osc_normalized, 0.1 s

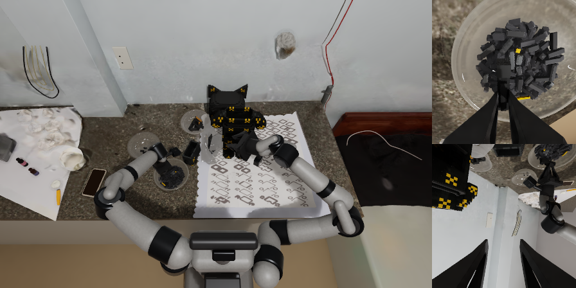R 388 -48 364, 54 69 -48, -82 56 -12, 40. L 405 275 76, -1 -2 -100, -77 -64 2, 13. Camera -121 22 1140, 54 -1 -84, -1 -100 0

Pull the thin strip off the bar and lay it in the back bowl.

[0.000, 0.000, 0.000, 0.000, 0.000, 0.000, 0.10, 0.006, -0.002, 0.028, 0.004, -0.006, 0.000, 1.00]
